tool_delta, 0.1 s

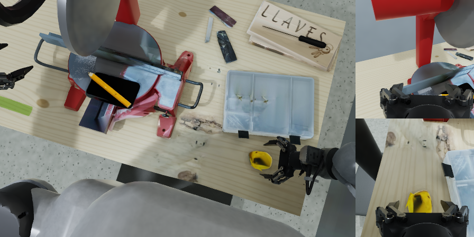R 261 970 67, -45 89 8, 18 0 98, 89. L -383 713 297, 53 59 61, 76 -2 -65, 89. Camera 1020, 0 98 20, 100 0 0

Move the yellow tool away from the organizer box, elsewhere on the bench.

R498499504500500500500
